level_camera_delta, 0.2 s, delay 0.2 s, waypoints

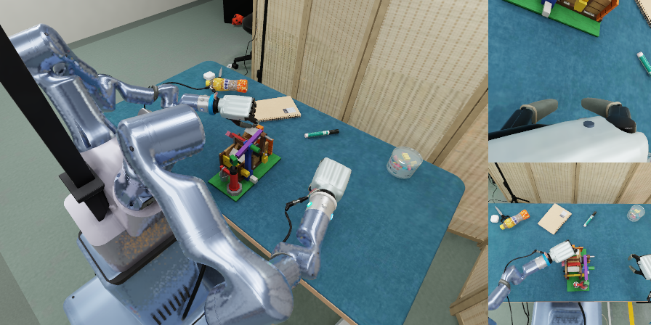R 203 616 506, -16 82 55, 48 -42 77, 28, tips -6 71 133, -4 122 140, -12 86 85, -30 85 81, -49 91 78. L 28 640 761, 54 84 3, 79 -50 -36, 0, tips -8 85 128, -6 111 137, 5 86 86, 23 87 81, 41 93 79. Camera 780, 0 73 68, 100 0 0

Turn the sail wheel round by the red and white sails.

R501499500500500500502t500500500i500500500m500500500 L490460489501500500500t500500500i500499500r500500500
